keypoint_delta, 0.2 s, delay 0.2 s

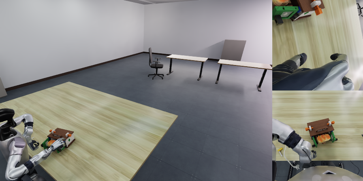R -605 894 935, 16 62 76, 54 -70 46, 42, tips -2 69 136, 0 124 134, -12 81 87, -26 81 86, -39 85 77. L -929 1039 1073, 34 48 81, -18 88 -44, 0, tips 6 88 128, 3 104 129, 12 82 88, 27 82 88, 40 85 79. Camera 1109, 0 41 91, 100 0 0

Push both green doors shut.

R500500500497503498502497502t500500500i500499500m500500500r500500500 L500519504502499499502499499t500500500i500500500m500500500r500500500l500500500
